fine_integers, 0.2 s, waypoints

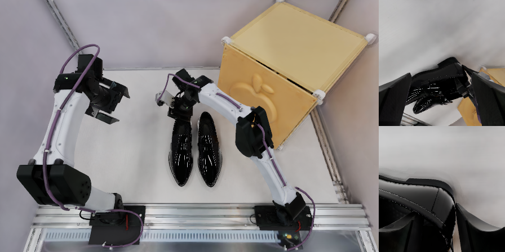R 387 79 65, -1 52 -85, 100 -2 -2, 42. L 336 285 229, 42 5 -91, 84 -40 37, 85. Camera -114 16 859, 51 3 -86, 1 -100 -3
38688,7917,6468,-19294,-18821,-5206,4216,33617,28476,22892,24084,15906,5730,8502

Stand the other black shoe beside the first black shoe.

38417,8316,6559,-19324,-18664,-5738,0,33599,28467,22859,24133,16045,5600,8578
